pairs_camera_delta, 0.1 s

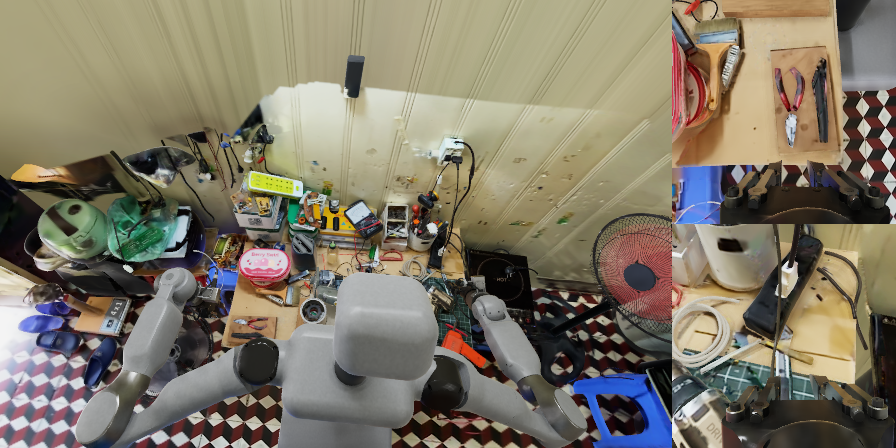R 477 235 1455, -10 -16 98, 99 -12 9, 30. L -406 315 1256, 15 49 86, -11 87 -48, 26. Camera 1416, 2 -47 -88

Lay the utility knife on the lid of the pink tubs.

R: position x=-5 y=-1 z=+10 rotation rx=+0.4 ry=-0.3 rz=+0.3 | L: rotation rx=+0.0 ry=-0.1 rz=+0.0 grip=+1
